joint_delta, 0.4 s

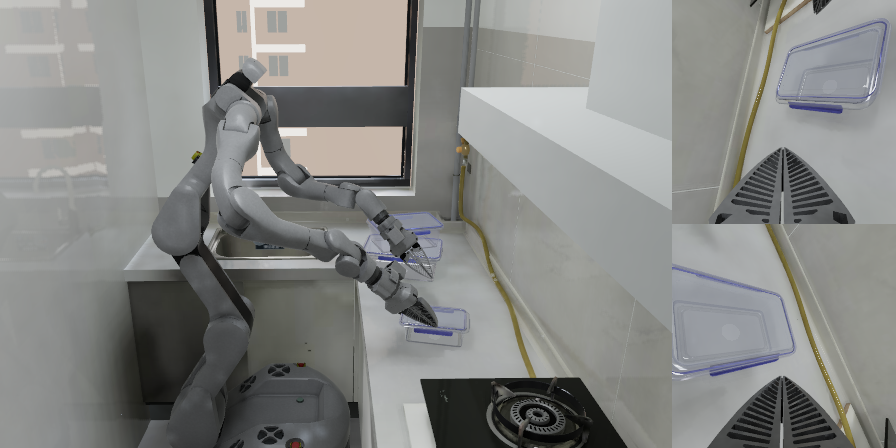R joints -59 -68 -25 -107 6 -24 5, 571 -357 115, 75 10 -66, 63 -42 65, 0. L joints 35 14 47 -97 48 36 -39, 604 -80 136, 63 -39 -68, -76 -11 -64, 0. Base. Camera 260 -1877 978, 1 94 -34, 100 -2 0

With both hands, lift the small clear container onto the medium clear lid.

R488512521503487501513501 L444418521653476451544500
